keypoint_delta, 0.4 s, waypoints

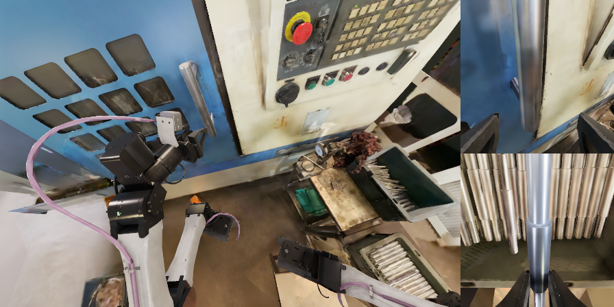R 555 781 -247, -6 100 -2, 38 0 -93, 13. L -164 339 243, 38 32 87, 92 -13 -36, 59. Camera 890, -16 89 42, 98 17 0

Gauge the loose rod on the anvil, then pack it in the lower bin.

R500529500506501488496501513 L500500500504500498496501502
